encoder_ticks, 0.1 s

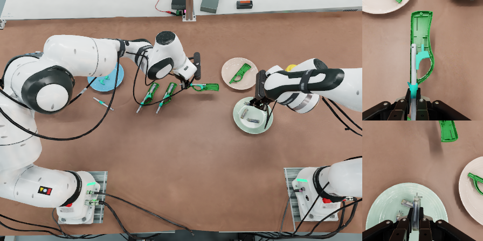R joints 2 -1 31 -155 56 161 -100, 364 -281 106, 6 36 -93, 98 -17 -1, 13. L joints -13 41 -33 -103 18 145 38, 480 21 89, 0 -24 -97, -100 2 0, 12. Camera -40 44 1050, 33 1 -95, -2 -100 -2
2070,2040,2404,283,2689,3880,911,13,1902,2512,1670,878,2253,3699,2477,12

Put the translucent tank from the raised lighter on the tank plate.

2066,2070,2398,258,2826,3917,756,0,1902,2512,1670,878,2253,3698,2477,0
